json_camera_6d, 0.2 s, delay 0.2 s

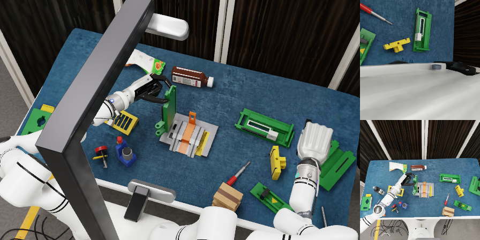R 363 53 1376, -14 -3 99, 28 -96 1, 39, tips -14 74 141, -26 128 140, -27 81 80, -45 84 77, -63 89 72. L -37 -82 1499, 95 28 -16, 33 -82 47, 36, tips 11 75 141, 25 127 140, 30 85 81, 49 88 78, 67 93 74. Camera 1502, 0 -50 -87
{"right": {"position": [0.363, 0.053, 1.376], "rotation": [-0.951, -0.273, -0.143, 0.276, -0.961, 0.005], "gripper": 0.039, "thumb": [-0.014, 0.074, 0.141], "index": [-0.026, 0.128, 0.140], "middle": [-0.027, 0.081, 0.080], "ring": [-0.045, 0.084, 0.077], "little": [-0.063, 0.089, 0.072]}, "left": {"position": [-0.037, -0.082, 1.499], "rotation": [-0.003, 0.501, 0.866, 0.327, -0.818, 0.474], "gripper": 0.036, "thumb": [0.011, 0.075, 0.141], "index": [0.025, 0.127, 0.140], "middle": [0.030, 0.085, 0.081], "ring": [0.049, 0.088, 0.078], "little": [0.067, 0.093, 0.074]}}

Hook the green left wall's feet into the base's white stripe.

{"right": {"position": [0.363, 0.053, 1.376], "rotation": [-0.951, -0.274, -0.143, 0.276, -0.961, 0.006], "gripper": 0.046, "thumb": [-0.014, 0.074, 0.140], "index": [-0.026, 0.128, 0.140], "middle": [-0.027, 0.081, 0.080], "ring": [-0.045, 0.084, 0.077], "little": [-0.063, 0.089, 0.072]}, "left": {"position": [-0.033, -0.071, 1.507], "rotation": [-0.003, 0.516, 0.857, 0.351, -0.802, 0.484], "gripper": 0.013, "thumb": [0.011, 0.074, 0.141], "index": [0.025, 0.127, 0.140], "middle": [0.030, 0.085, 0.081], "ring": [0.049, 0.088, 0.078], "little": [0.067, 0.093, 0.074]}}
